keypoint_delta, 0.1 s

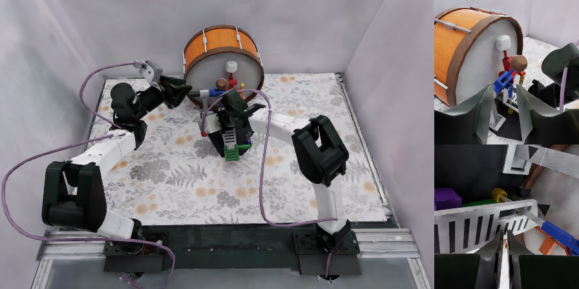R 27 775 587, -37 76 53, -30 -64 71, 3. L -112 553 547, 76 -13 64, 64 0 -77, 29. Camera 853, -2 86 51, 100 2 0

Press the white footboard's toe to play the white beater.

R502526501506510486503506494 L500500500503500497497500503
